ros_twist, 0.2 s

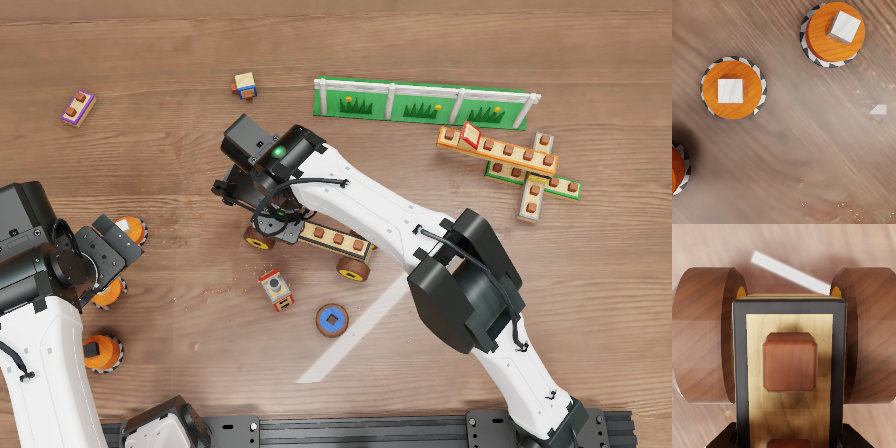R 322 116 63, 4 15 -99, 93 -37 -1, 31. L 219 353 174, 32 15 -94, 70 -70 12, 93. Camera 20 38 903, 33 -1 -94, -2 -100 0

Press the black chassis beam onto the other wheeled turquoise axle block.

right_twist: {linear: {x: -0.014, y: 0.097, z: 0.006}, angular: {x: 0.02, y: 0.01, z: 0.61}}
right_gripper: {position: 0.000}
left_twist: {linear: {x: -0.012, y: 0.045, z: -0.040}, angular: {x: 0.11, y: 0.05, z: -0.14}}
left_gripper: {position: 0.093}
